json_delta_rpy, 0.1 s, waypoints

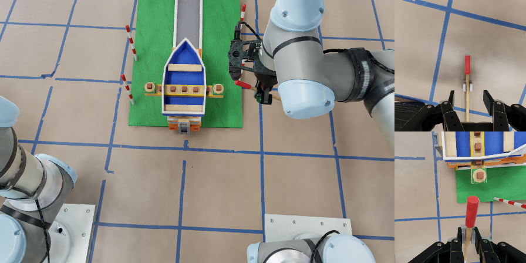R 392 -190 246, 12 -1 -99, 99 -4 12, 23. L 231 638 87, 0 -1 -100, -97 -23 0, 53. Camera -4 -44 900, 39 1 -92, 5 -100 1

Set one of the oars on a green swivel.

{"right": {"position": {"x": 0.1, "y": 21.1, "z": 2.9}, "rotation": {"roll": 0.1, "pitch": 0.7, "yaw": -1.7}, "grip": 0.00}, "left": {"position": {"x": -2.0, "y": 4.4, "z": -7.0}, "rotation": {"roll": 0.1, "pitch": 0.1, "yaw": 0.1}}}
